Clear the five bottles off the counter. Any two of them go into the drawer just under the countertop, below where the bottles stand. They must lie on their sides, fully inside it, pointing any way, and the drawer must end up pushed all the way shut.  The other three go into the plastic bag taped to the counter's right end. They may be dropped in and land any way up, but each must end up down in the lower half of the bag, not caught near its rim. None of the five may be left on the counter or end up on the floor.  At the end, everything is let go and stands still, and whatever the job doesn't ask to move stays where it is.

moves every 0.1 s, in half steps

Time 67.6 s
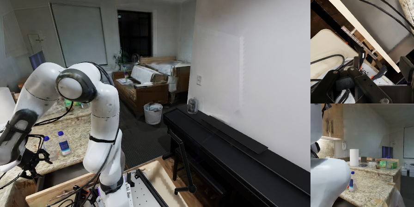C524 R353655390532591528519465592066e432529378

R485376525495552498500
R484376523496552500500
R482376524496552500500
R482376522496552500500
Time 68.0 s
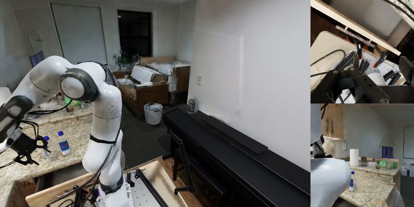C524 R351639394537591519542465584065e435528379

R486408513495538498500
R491442504493524499500
R496472497495512498500
R501486493494506496500
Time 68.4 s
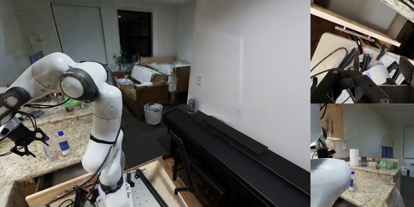C524 R349631396539591515552465578065e436528379

R501488493494504496500
R498490492495504498500
R497490495495504498500
R496492497
